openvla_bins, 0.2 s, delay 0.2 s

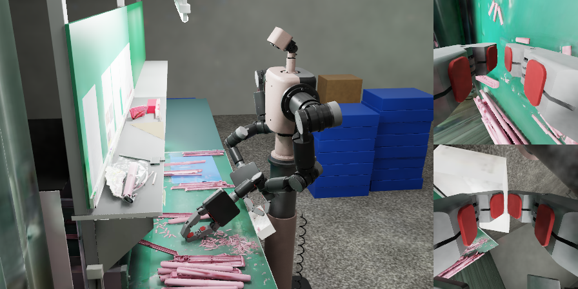R 234 339 2021, 40 83 -38, 87 -47 -11, 9. L -138 407 1823, -78 62 -11, 53 74 40, 23. Camera 1027, 0 -94 -34

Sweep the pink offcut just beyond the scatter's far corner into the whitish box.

128 128 128 128 128 128 21 126 127 129 127 134 132 54
